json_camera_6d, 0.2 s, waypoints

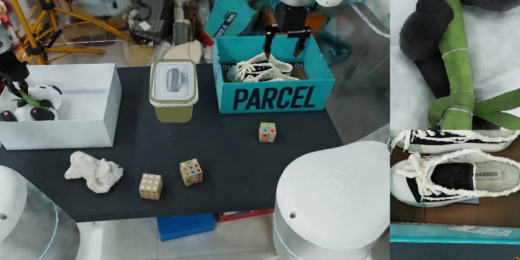R 281 -240 997, 1 63 78, 100 -8 5, 84. L -606 -126 1076, 0 64 76, -51 66 -55, 17. Camera 870, 0 -64 -77
{"right": {"position": [0.281, -0.240, 0.997], "rotation": [-0.096, -0.773, 0.627, 0.995, -0.080, 0.053], "gripper": 0.084}, "left": {"position": [-0.606, -0.126, 1.076], "rotation": [0.861, 0.387, -0.328, -0.508, 0.659, -0.554], "gripper": 0.017}}

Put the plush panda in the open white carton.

{"right": {"position": [0.287, -0.217, 0.991], "rotation": [-0.124, -0.760, 0.637, 0.992, -0.098, 0.077], "gripper": 0.084}, "left": {"position": [-0.606, -0.128, 1.074], "rotation": [0.862, 0.388, -0.328, -0.507, 0.661, -0.552], "gripper": 0.035}}
